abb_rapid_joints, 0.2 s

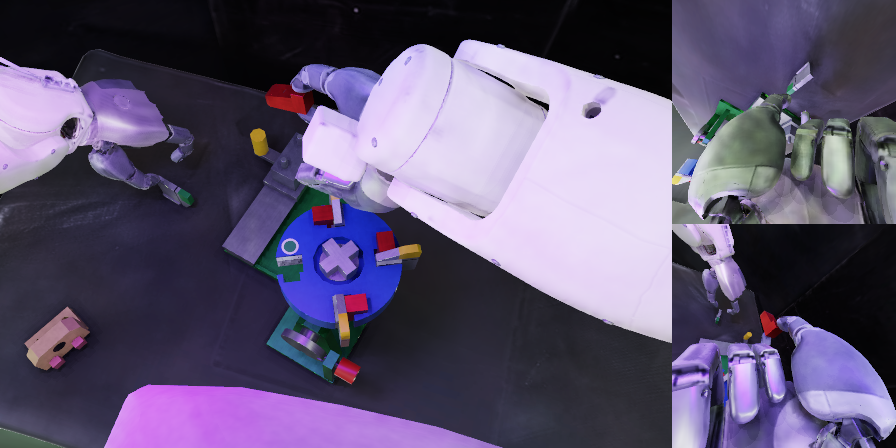R joints 137 -14 -37 94 93 -38 -18, 490 110 353, 42 88 -22, 20 15 97, 20, tips -42 -79 197, -39 -106 197, -21 -75 99, -2 -79 92, 15 -87 82. L joints 113 -53 -55 77 -95 -5 18, 503 326 105, -1 -1 -100, 94 -35 -1, 30, tips -47 78 197, -45 117 198, -20 75 102, 0 77 96, 19 83 84. Camera 187 3 796, 38 9 -92, 24 -97 0
T_ROB_R: MoveAbsJ [137.2,-14.0,-37.2,93.8,92.8,-38.4,-18.4], vmax, fine, tool0;
T_ROB_R: g_MoveTo 19.5;
T_ROB_R: Set_thumb [-42.4,-79.5,197.0];
T_ROB_R: Set_index [-39.5,-106.0,197.5];
T_ROB_R: Set_middle [-21.0,-75.3,98.9];
T_ROB_R: Set_ring [-2.2,-78.8,92.5];
T_ROB_R: Set_little [14.8,-87.0,81.6];
T_ROB_L: MoveAbsJ [113.5,-53.3,-54.5,76.9,-94.7,-5.0,18.1], vmax, fine, tool0;
T_ROB_L: g_MoveTo 29.8;
T_ROB_L: Set_thumb [-46.6,77.9,197.3];
T_ROB_L: Set_index [-45.2,116.9,198.4];
T_ROB_L: Set_middle [-19.7,74.7,102.0];
T_ROB_L: Set_ring [0.4,76.5,95.6];
T_ROB_L: Set_little [18.7,83.1,84.4];

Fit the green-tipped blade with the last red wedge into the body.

T_ROB_R: g_MoveTo 0.0;
T_ROB_R: Set_thumb [-42.5,-79.4,197.0];
T_ROB_R: Set_index [-39.4,-105.8,197.4];
T_ROB_R: Set_little [14.7,-87.1,81.6];
T_ROB_L: MoveAbsJ [112.2,-52.9,-54.5,76.1,-94.5,-5.9,18.1], vmax, fine, tool0;
T_ROB_L: g_MoveTo 28.8;
T_ROB_L: Set_thumb [-47.1,77.0,197.6];
T_ROB_L: Set_index [-45.1,116.7,198.4];
T_ROB_L: Set_middle [-19.8,74.8,101.9];
T_ROB_L: Set_ring [0.3,76.7,95.5];
